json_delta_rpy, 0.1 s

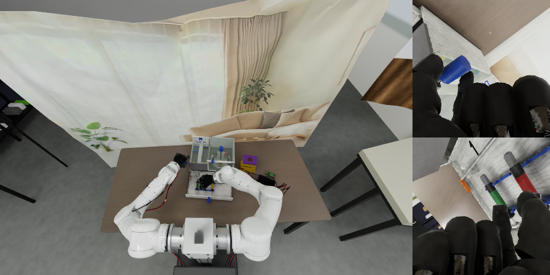R 420 3 76, 9 5 -99, -7 -100 -5, 20, tips -20 -139 194, -1 -158 181, -18 -126 102, 0 -129 94, 5 -127 81. L 555 155 154, 15 -27 -95, 98 -7 18, 33, tips -25 139 192, -12 172 189, -16 121 101, -5 122 92, 9 124 83. Camera -127 -53 1317, 62 3 -78, 1 -100 -3

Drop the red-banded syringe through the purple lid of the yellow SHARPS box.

{"right": {"position": {"x": 1.1, "y": 0.2, "z": -10.2}, "grip": 0.24}, "left": {"grip": 0.39}}
